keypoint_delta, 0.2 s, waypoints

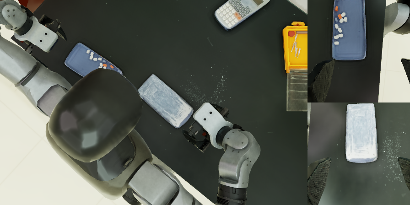R 104 952 122, -52 72 46, 68 2 74, 81. L -256 947 295, 43 86 -29, -55 0 -83, 82. Camera 1053, 0 99 17, 100 0 0

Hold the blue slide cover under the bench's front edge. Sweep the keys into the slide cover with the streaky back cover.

R500500500497500497503500503 L499500499496501496500503504
